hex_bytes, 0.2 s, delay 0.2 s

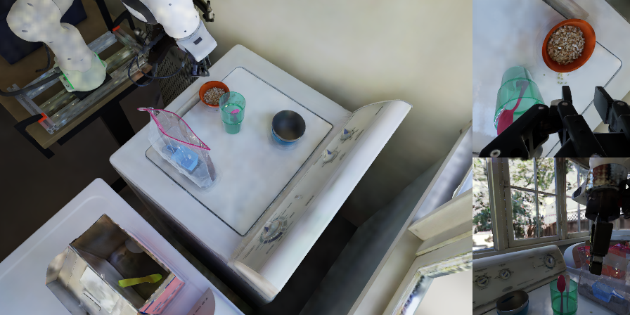R -91 754 679, 18 96 21, 10 -23 97, 27. Camera 984, 0 89 45, 100 0 0

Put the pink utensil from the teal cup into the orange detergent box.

7356D987983A87971BAF5
